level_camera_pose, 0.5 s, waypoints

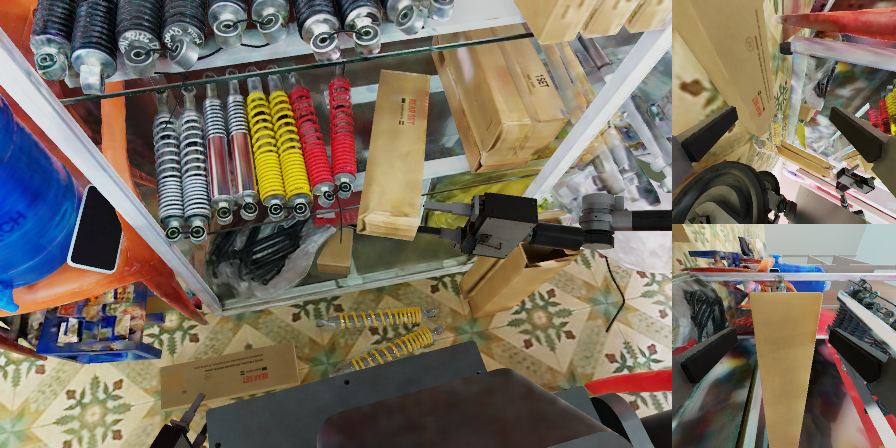R 161 689 360, -99 0 16, 0 -100 0, 82. L -291 1060 72, 31 38 87, -8 -90 42, 82. Camera 1210, 0 89 45, 100 0 0
R540672340401500516500400500082 L427765268531538587492410542082

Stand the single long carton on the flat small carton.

R526672345401500515500400501082
